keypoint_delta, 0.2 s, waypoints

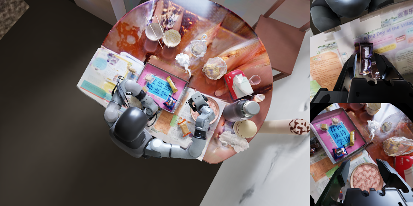R 225 1127 165, -22 78 58, 86 -12 49, 63. L -58 1304 71, -26 94 -24, -68 0 73, 41. Camera 1320, 0 99 12, 100 0 0

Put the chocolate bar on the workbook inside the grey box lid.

R500500500496501498503499503 L500502501507500494495500506
